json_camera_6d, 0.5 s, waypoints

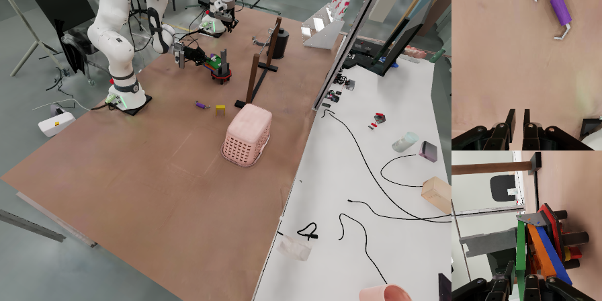R -111 -585 1339, 94 33 2, -18 47 87, 17. L 29 -861 1474, 6 37 93, -90 -39 21, 14. Camera 871, 6 -58 -81
{"right": {"position": [-0.111, -0.585, 1.339], "rotation": [-0.274, 0.821, -0.501, -0.182, 0.467, 0.865], "gripper": 0.017}, "left": {"position": [0.029, -0.861, 1.474], "rotation": [-0.438, 0.846, -0.305, -0.897, -0.388, 0.213], "gripper": 0.014}}

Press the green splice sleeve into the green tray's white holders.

{"right": {"position": [-0.150, -0.603, 1.314], "rotation": [-0.402, 0.841, -0.362, -0.101, 0.352, 0.930], "gripper": 0.058}, "left": {"position": [0.029, -0.861, 1.474], "rotation": [-0.438, 0.846, -0.305, -0.897, -0.388, 0.213], "gripper": 0.014}}
